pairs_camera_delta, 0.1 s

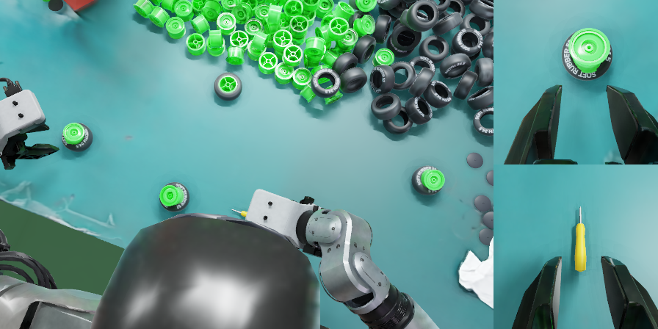R 30 87 684, -54 -1 84, 34 -91 21, 30. L -326 -41 699, 43 -2 90, 46 87 -20, 35. Camera 723, 0 -22 -98

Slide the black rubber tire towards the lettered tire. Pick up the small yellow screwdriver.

R: position x=-12 y=+1 z=+19 rotation rx=-0.1 ry=+0.3 rz=-0.7 grip=-1 | L: position x=+3 y=+6 z=+23 rotation rx=-0.4 ry=-0.7 rz=+0.3 grip=-1
